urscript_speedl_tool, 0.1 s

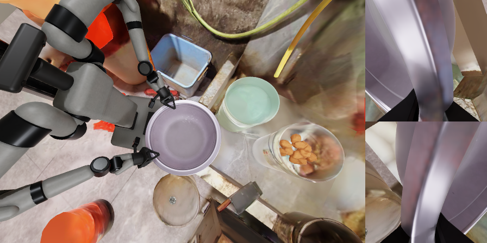R -215 645 -25, 62 78 12, 65 -59 49, 15. L -132 660 247, 41 76 -51, -26 63 73, 15. Camera 1063, -12 97 23, 99 12 0

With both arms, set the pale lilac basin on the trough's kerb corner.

speedl(in_tool([0.022, -0.047, 0.020, 0.05, -0.02, 0.01]), a=5) # right
rq_move(255) # right
speedl(in_tool([0.031, 0.040, 0.046, 0.03, 0.06, 0.01]), a=5) # left
rq_move(255) # left
